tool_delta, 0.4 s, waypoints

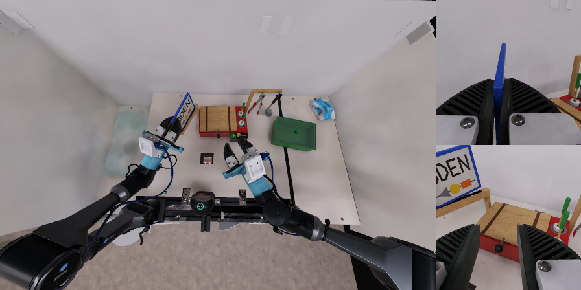R 65 463 138, -40 28 88, 91 -1 41, 35. L -161 463 234, 43 -10 90, 90 1 -43, 7. Camera 691, 1 96 28, 100 -1 0

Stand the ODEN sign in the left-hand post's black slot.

R500501500500500500499 L494500496500496499493
